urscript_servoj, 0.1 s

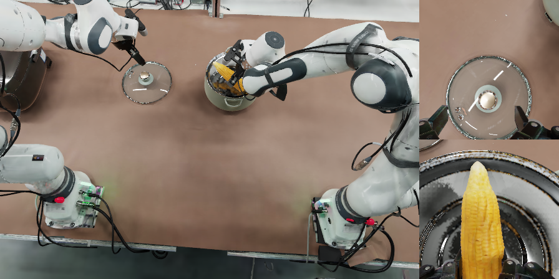R joints 19 30 18 -119 -1 168 -24, 519 -91 82, 18 33 -93, 87 -49 -1, 43. L joints 4 5 -25 -133 -8 153 34, 533 314 180, 18 -19 -96, -76 -65 -1, 86. Camera -174 -28 1071, 37 2 -93, 7 -100 1
servoj([0.3381, 0.5169, 0.3189, -2.0707, -0.0195, 2.9262, -0.4154]) # right
rq_move(126) # right
servoj([0.0664, 0.0935, -0.4384, -2.3298, -0.1326, 2.6703, 0.5997]) # left
rq_move(0) # left

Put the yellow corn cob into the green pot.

servoj([0.3185, 0.5093, 0.3364, -2.0830, -0.0118, 2.9284, -0.4328]) # right
rq_move(244) # right
servoj([0.0688, 0.0923, -0.4390, -2.3363, -0.1449, 2.6560, 0.6104]) # left
rq_move(1) # left
